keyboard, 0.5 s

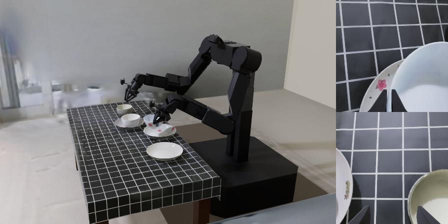R -275 676 2092, -53 81 -26, -35 8 93, 41. L -73 686 1715, -62 78 9, -19 -27 94, 4. Camera 808, 0 34 94, 100 0 0

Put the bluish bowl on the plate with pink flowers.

L> d21 f26 w20 e1 x4
